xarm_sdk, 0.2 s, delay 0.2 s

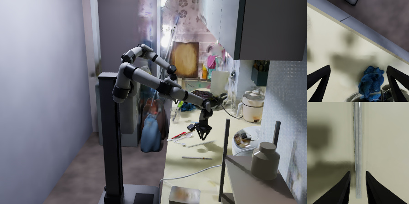R 536 -140 46, 0 0 -100, -49 87 0, 23. L 333 343 121, 0 0 -100, -50 87 1, 89. Base. Camera 375 -1774 882, -9 93 -34, 100 10 0
right.set_servo_cartesian([535.5, -140.5, 45.9, -179.9, 0.0, -150.8])
right.set_gripper_position(221)
left.set_servo_cartesian([333.3, 343.5, 121.0, 179.6, -0.1, -150.2])
left.set_gripper_position(842)
base.move(0.0, 0.0, 0.0)

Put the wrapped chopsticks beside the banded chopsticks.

right.set_servo_cartesian([532.2, -142.9, 36.5, -180.1, 0.1, -151.0])
right.set_gripper_position(235)
left.set_gripper_position(850)
